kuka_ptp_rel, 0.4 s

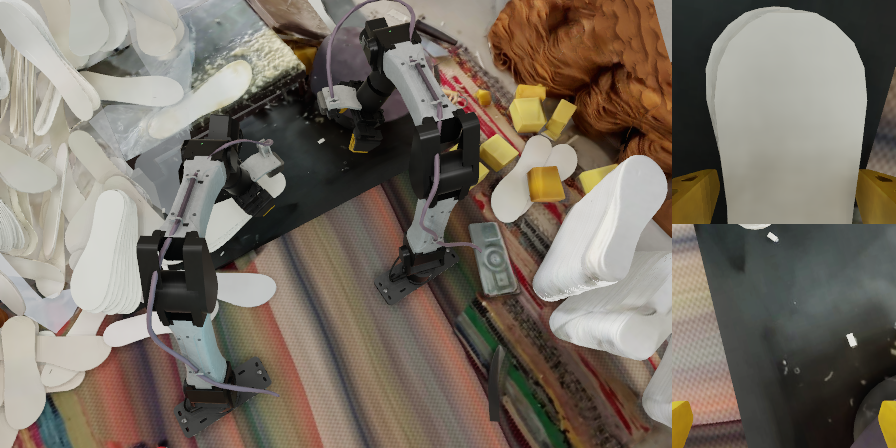R joints -17 100 89 -81 -28 -89, 321 -265 183, 11 46 -88, 95 -30 -4, 94. L joints -34 120 98 -60 14 46, 336 -26 89, -2 -26 -97, -99 -14 6, 67. Camera -113 43 1023, 29 -19 -94, -54 -84 0

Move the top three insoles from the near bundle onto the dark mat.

R: PTP_REL {A1 1.06, A2 4.47, A3 2.46, A4 -1.72, A5 0.31, A6 -7.77}
L: PTP_REL {A1 -4.01, A2 8.71, A3 9.41, A4 -1.69, A5 -0.57, A6 0.26}
L: GRIP(61.8)
